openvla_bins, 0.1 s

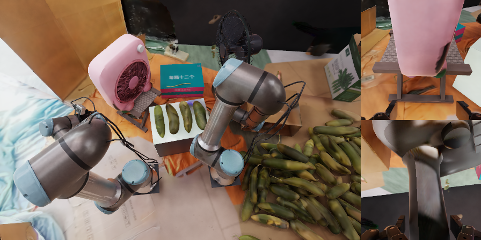R 361 -271 1166, 22 -53 82, -96 -25 10, 71. L -461 -24 1073, 42 -19 89, 83 49 -29, 87. Camera 1249, -2 -46 -89

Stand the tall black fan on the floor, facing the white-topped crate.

126 129 142 128 122 118 91 128 128 128 128 128 128 254
